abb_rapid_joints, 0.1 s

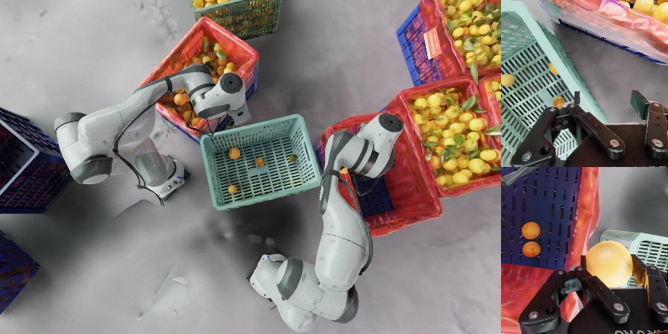R joints 4 2 12 -99 -4 91 -48, 516 -259 378, -14 -10 -98, -90 42 8, 61. L joints -18 -26 -6 -134 4 110 41, 393 230 340, 6 9 -99, 90 42 10, 71. Camera 127 -99 1350, 13 12 -98, 66 -75 0
T_ROB_R: MoveAbsJ [4.4,1.9,11.6,-98.6,-4.4,91.1,-48.1], vmax, fine, tool0;
T_ROB_R: g_MoveTo 60.7;
T_ROB_L: MoveAbsJ [-17.9,-25.5,-5.9,-134.5,4.2,109.9,41.3], vmax, fine, tool0;
T_ROB_L: g_MoveTo 70.9;

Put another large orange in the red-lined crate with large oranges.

T_ROB_R: MoveAbsJ [2.6,3.8,9.8,-96.1,-3.9,92.0,-52.8], vmax, fine, tool0;
T_ROB_R: g_MoveTo 21.4;
T_ROB_L: MoveAbsJ [-19.5,-24.2,-9.1,-133.5,4.7,109.1,38.2], vmax, fine, tool0;
T_ROB_L: g_MoveTo 71.2;
